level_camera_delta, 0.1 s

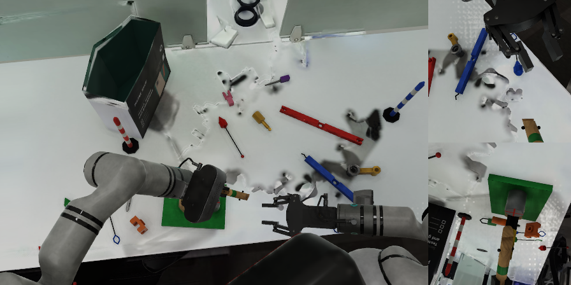R 116 821 155, -94 32 12, -4 24 -97, 30. L 17 837 209, 54 84 12, -38 36 -85, 11. Camera 1017, 0 93 36, 100 0 0

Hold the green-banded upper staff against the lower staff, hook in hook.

R500500500500500500501 L491497510510513510489
